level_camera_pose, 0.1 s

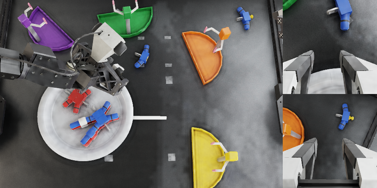R 327 592 368, -29 78 56, 91 4 41, 33. L -67 744 298, 39 82 43, 73 2 -69, 33. Camera 802, 0 96 28, 100 0 0
R582648342471578556591504541033 L483686325539582543573502431033

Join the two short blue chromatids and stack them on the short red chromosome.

R583657346478580556594502535034 L486684326540580544573500432034
